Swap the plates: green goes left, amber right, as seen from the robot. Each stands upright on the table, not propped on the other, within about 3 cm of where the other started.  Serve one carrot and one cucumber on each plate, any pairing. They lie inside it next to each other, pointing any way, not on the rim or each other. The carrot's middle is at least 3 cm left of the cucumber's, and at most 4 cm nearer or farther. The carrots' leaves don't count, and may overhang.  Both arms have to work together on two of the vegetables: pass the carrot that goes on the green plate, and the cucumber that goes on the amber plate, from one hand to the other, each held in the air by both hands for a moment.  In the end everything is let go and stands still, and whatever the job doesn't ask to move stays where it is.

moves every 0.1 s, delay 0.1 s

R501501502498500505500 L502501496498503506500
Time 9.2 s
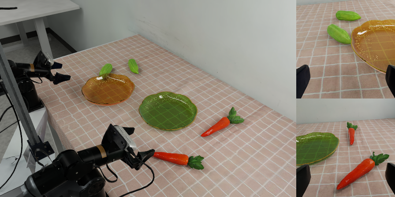C537 R501641386578527557558504419102 L408650501575541552555506416102

R503502503495500511500 L505502493497507512500
R504501505494501514495 L509502488496512518489
R506499506494501515495 L512502484496517521489
R508501510493501519491 L516503479499523526484
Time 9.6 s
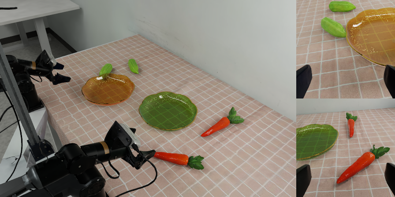C537 R502643387574541554557505418098 L410651497572556542544511411092

R511503513493502524494 L517505475502527529489
R516506519493504530487 L519506473507530530484
R519509524494506534489 L519506472510531529489
R524512530496508537480 L519505474514529527483
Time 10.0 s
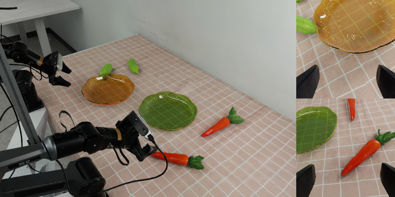C537 R505645391560564548552514416085 L416653489562575524510522403074

R528514533498509539485 L519505474517529525488
R531516538503511539477 L520505473520529522482
R532517541506512539483 L521505473522529520487
R531517541509512537477 L520505474523527517484
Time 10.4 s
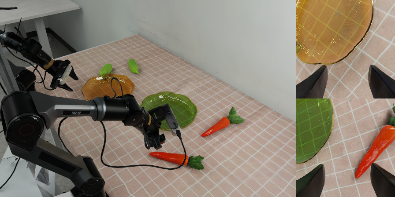C537 R515650402531586541532531411057 L423655480546586520467538413052

R531514540512511534484 L519504476524525514489
R524510532511508526487 L515503481520519510490
R517507524509506519493 L512502486517514507494
R508503514506503510500 L507500493510507503500
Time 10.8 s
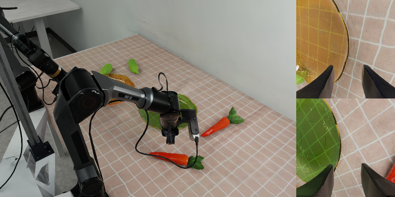C537 R525656415504587549504549413033 L429657471539587529436549440034

R504500507503501505500 L503499499505502501500
R501499503 L501498501
R501498502 L501498501
R501498501 L501498501
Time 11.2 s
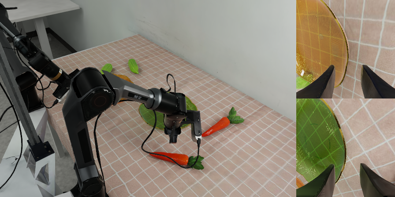C537 R526657416501586550501550414033 L430657470539587531434550444034

R501498501
hold
R501499501
R502499501
hold
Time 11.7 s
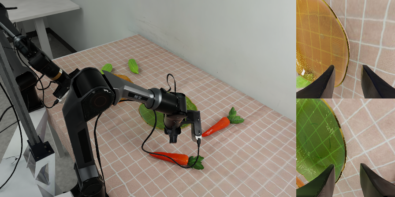C537 R526657416501586550501550414033 L430657470539586532435550443034

hold
hold
hold
hold
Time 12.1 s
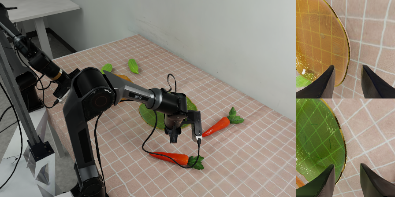C537 R526657416500586551500551414033 L430657470539586532435551443034

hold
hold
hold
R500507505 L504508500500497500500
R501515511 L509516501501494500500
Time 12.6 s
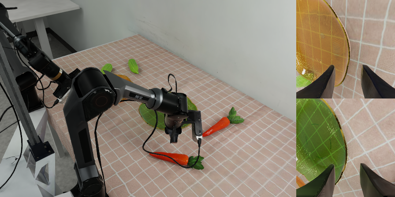C537 R526657416500586551500551414033 L430657470538586533435551443034

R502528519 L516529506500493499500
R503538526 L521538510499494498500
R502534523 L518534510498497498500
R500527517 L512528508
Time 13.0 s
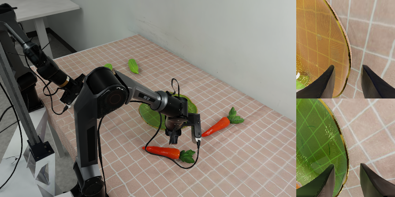C537 R527665422499586551500551414033 L435666473536585538439552440034

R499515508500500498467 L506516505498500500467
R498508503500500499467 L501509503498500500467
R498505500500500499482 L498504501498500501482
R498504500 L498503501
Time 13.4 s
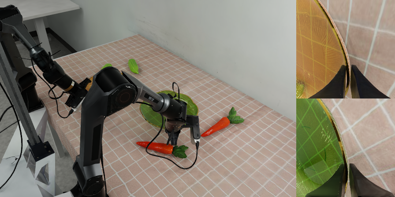C537 R527670425499585552501552415005 L438671474537586536440552439005

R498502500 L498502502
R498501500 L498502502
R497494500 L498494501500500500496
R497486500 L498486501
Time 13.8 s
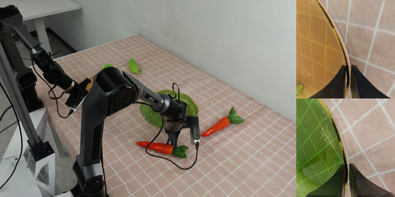C537 R527670426500585552501552415005 L438671474536586536440551439005

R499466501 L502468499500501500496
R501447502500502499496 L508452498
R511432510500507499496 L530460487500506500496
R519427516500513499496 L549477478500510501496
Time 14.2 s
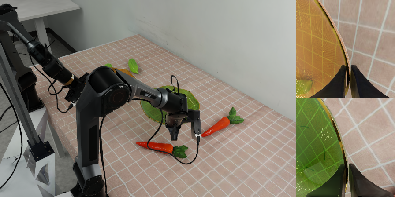C537 R528661426500586551499551414005 L440662473537586536439551440005

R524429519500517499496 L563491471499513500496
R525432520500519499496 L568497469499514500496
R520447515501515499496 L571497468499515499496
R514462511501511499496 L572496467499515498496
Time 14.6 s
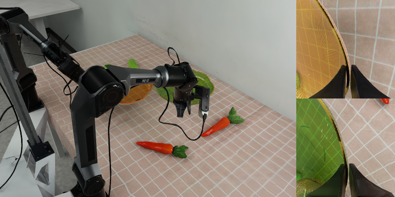C537 R537637432510586550482551416005 L462659462539587531429550450005

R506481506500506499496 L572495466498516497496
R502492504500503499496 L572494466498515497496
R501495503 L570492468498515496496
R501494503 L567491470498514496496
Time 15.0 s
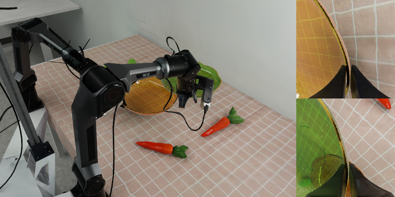C537 R539634433511586549478550416005 L483660452544587525423550461005

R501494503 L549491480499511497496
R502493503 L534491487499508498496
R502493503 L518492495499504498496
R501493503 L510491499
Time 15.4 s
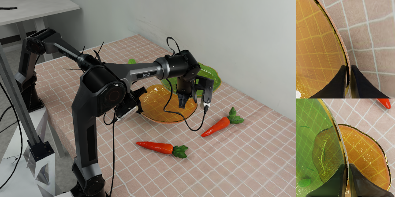C537 R539634433511586549478550416005 L499661444547586518419550470005

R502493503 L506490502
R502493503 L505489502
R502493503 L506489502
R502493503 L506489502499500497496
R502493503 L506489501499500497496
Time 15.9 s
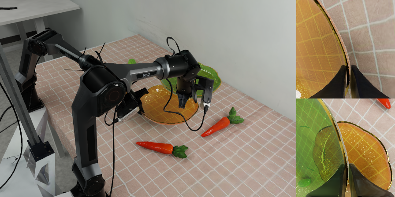C537 R539634433511587549478550416005 L499662444547587519419550470005

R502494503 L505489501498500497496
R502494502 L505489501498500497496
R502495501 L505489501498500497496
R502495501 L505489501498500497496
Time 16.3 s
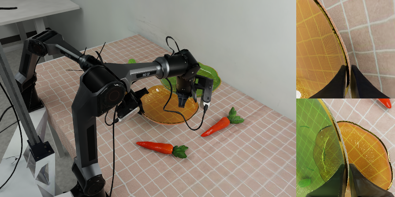C537 R538634433511587549478550416005 L499662444546587519419550470005

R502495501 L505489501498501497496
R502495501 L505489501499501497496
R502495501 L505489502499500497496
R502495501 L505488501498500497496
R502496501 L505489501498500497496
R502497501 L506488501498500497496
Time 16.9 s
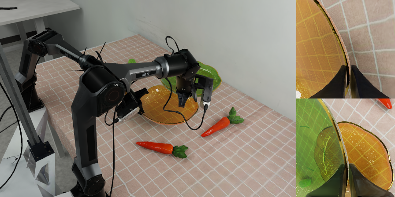C537 R539633434512586549478551417005 L499662444546587519418550470005

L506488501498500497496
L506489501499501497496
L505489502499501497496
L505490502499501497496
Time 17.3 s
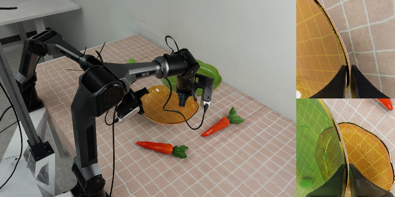C537 R539633434513586550478551417005 L499661444546587519418550470005

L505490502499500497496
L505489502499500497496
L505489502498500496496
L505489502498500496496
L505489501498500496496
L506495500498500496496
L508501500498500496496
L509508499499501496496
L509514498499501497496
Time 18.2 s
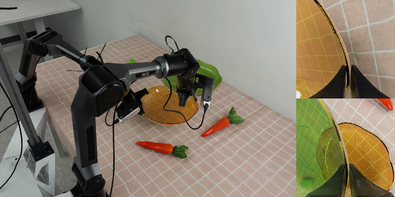C537 R539633434513586550478551417005 L499664444546587519419549469005

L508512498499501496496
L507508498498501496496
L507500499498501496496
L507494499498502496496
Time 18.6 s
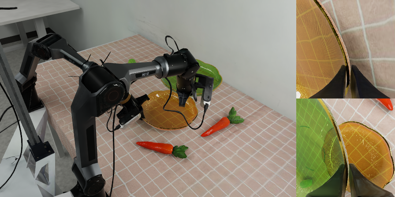C537 R539633434513586550478551417005 L499670444545587520418549469005

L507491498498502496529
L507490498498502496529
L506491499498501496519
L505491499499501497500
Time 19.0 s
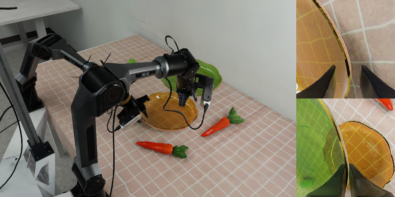C537 R539633434513586550478551417005 L500670444546587519419550469032

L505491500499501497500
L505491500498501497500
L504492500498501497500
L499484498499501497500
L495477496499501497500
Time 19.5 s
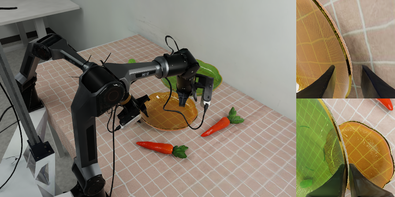C537 R539633434513586550478551417005 L500670444546587519419550470032

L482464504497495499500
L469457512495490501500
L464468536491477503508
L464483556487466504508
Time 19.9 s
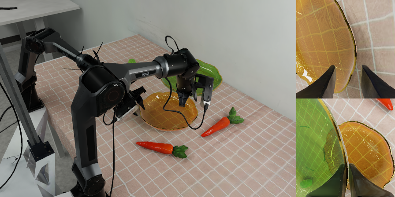C537 R539633434513586550478551417005 L493658447545587520422550461036

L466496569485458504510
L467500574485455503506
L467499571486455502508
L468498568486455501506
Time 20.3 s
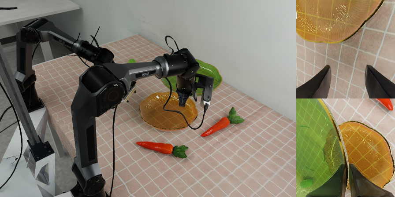C537 R539633434513586550478551417005 L483657470530592526449539423047

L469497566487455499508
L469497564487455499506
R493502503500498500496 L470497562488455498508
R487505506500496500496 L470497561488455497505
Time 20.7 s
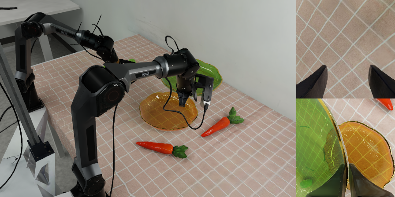C537 R539632434513586550478551417005 L475657490518595527488529405056

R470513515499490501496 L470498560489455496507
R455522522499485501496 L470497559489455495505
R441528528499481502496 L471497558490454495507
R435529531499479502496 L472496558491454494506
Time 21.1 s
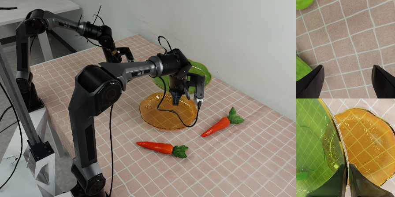C537 R530636439508586550488551415005 L466657511508597523538519409065

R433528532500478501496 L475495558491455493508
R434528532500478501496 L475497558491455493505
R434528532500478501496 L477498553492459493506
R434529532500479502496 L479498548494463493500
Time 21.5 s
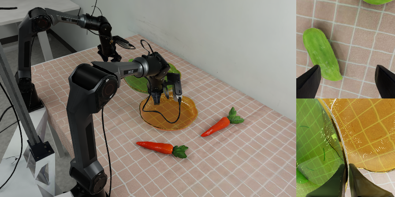C537 R509643451496586551510551415005 L457656530504598518579508439073

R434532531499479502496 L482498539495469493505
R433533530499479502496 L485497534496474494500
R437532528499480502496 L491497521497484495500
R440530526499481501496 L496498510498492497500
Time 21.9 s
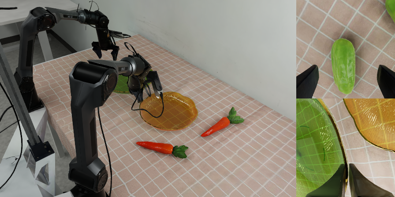C537 R487652462483586549531552420005 L451656544503599515595502469079

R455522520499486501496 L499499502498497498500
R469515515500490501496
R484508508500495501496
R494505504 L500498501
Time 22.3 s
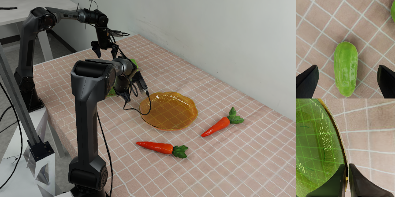C537 R472659469475586545544551426005 L450656545503599514596500473079

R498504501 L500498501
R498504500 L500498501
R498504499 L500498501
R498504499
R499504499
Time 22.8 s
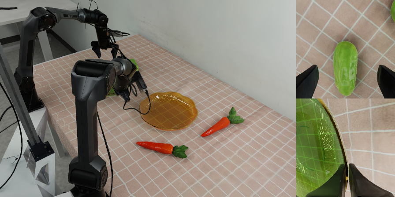C537 R472658470476586545544551426005 L451656545504599513596500474079

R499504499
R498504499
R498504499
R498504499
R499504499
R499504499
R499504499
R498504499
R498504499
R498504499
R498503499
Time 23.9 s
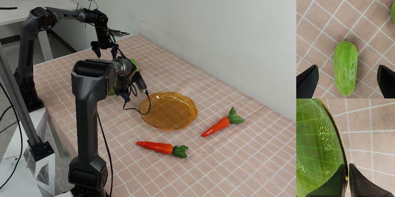C537 R472659470475586545544551426005 L450656545504599513597499474079

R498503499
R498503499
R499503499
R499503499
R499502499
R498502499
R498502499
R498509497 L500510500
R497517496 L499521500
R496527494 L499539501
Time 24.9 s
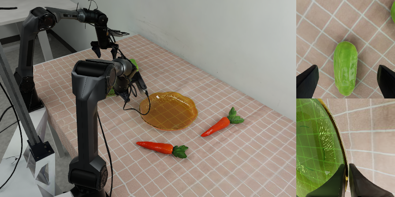C537 R472659470475585546544552427005 L450657545505599513597499474079

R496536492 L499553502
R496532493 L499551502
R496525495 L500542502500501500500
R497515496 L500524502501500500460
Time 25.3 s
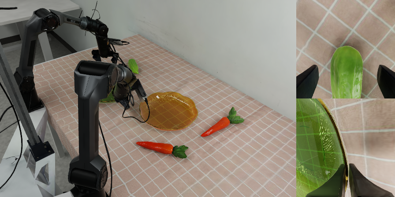C537 R471668469475585546543552426005 L450670545505599513596499473079

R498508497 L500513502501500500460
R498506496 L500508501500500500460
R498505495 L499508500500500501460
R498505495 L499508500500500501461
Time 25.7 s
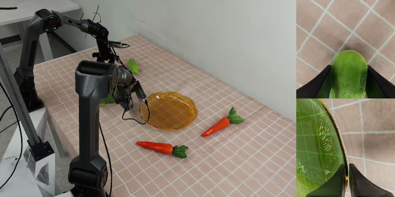C537 R471670469475585546543552427005 L450672545505599514596498473041

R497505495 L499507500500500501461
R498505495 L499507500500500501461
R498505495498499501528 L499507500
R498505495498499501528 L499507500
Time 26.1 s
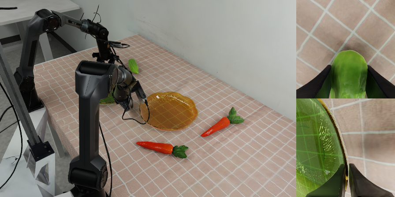C537 R471670469475585546543552427008 L450672545505599514596498473041

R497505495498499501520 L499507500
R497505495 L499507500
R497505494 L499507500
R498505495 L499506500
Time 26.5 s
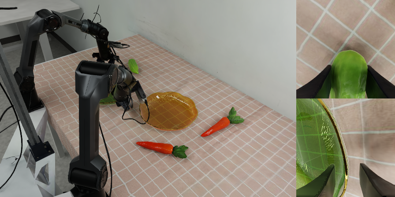C537 R471670469475585547543553427031 L450673545505599514596498473041

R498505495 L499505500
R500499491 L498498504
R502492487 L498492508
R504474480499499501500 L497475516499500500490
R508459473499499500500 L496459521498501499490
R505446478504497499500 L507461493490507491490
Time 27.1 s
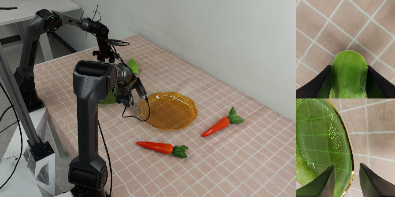C537 R472662469476583550543555429031 L450669549506599514596498474041

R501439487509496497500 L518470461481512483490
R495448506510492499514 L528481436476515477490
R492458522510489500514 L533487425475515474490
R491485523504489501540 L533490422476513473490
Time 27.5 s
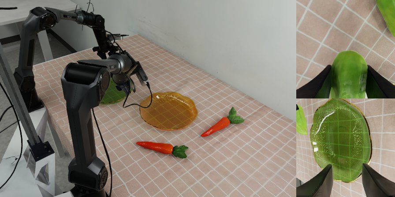C537 R473642469475577559548562438041 L455661539523597494591476467041

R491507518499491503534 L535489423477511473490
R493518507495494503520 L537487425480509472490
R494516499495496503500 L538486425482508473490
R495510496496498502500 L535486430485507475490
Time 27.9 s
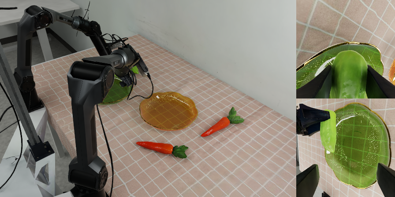C537 R472639476470574560551565444077 L465660515547582466576443469041

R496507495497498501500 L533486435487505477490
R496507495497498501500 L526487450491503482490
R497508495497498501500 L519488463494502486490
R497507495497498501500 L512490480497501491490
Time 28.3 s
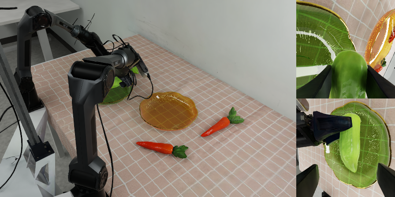C537 R472640476470575559551565444078 L475659494561563453560424476041

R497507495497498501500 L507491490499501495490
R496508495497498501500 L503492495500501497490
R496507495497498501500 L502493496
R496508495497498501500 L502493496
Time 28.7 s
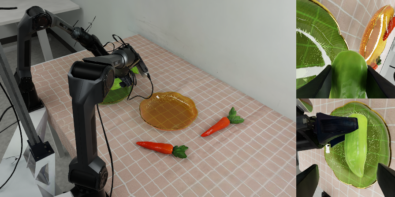C537 R472640476470574559552565444078 L476658493563561452558422477041

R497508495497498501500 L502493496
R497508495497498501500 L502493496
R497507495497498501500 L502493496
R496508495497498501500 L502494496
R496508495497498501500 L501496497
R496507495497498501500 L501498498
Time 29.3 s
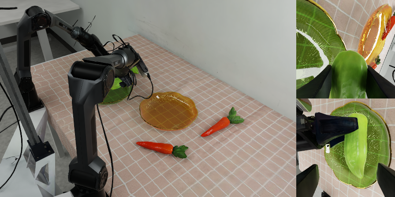C537 R472640476470574559552565445078 L476657492564561452557421476041

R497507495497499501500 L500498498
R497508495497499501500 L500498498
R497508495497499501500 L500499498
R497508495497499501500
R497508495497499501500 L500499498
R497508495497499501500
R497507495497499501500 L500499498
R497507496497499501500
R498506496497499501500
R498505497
